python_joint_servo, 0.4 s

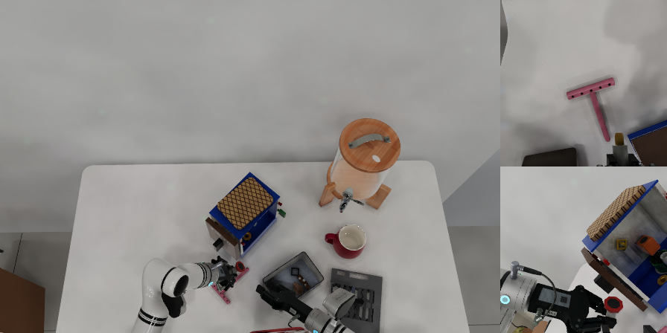R joints -11 98 -149 -95 23 -14 39, 277 -3 142, 62 72 -31, 35 -61 -71, 40. L joints -24 -116 98 100 -38 -90 -141, 333 89 102, 22 -37 -90, 93 37 8, 16. Camera 55 46 1328, 44 -2 -90, -7 -100 -1
right.servo_j([-0.200, 1.716, -2.597, -1.664, 0.394, -0.249, 0.683])
right.gripper.move(0.040)
left.servo_j([-0.411, -2.030, 1.710, 1.740, -0.658, -1.570, -2.463])
left.gripper.move(0.016)

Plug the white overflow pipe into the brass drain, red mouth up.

right.servo_j([-0.187, 1.711, -2.612, -1.655, 0.449, -0.273, 0.643])
right.gripper.move(0.041)
left.servo_j([-0.330, -2.070, 1.749, 1.827, -0.629, -1.540, -2.560])
left.gripper.move(0.000)
